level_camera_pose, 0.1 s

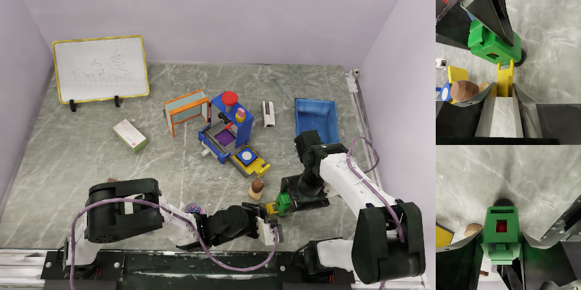R 232 878 344, 2 100 -2, 20 -2 -98, 46. L 163 894 323, 85 33 40, 16 57 -80, 24. Camera 938, 3 86 52, 100 -4 0
R558720336502600498520498402046 L541724331585533540516557420024

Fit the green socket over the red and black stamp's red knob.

R557720335502600498520497402033 L544724332585533541516557420008
